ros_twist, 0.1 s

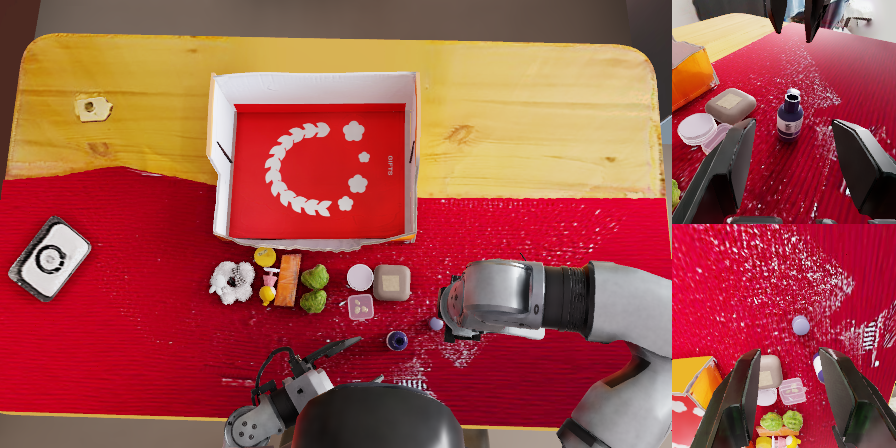R 183 -86 92, -1 0 -100, -99 12 1, 39. L 112 27 71, 51 -82 -24, -85 -53 1, 52. Camera 147 18 842, 19 7 -98, 6 -100 -6

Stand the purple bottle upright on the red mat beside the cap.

right_twist: {linear: {x: -0.010, y: -0.016, z: -0.008}, angular: {x: -0.04, y: 0.02, z: -0.02}}
right_gripper: {position: 0.038}
left_twist: {linear: {x: 0.000, y: -0.001, z: -0.006}, angular: {x: 0.00, y: 0.00, z: 0.00}}
left_gripper: {position: 0.052}
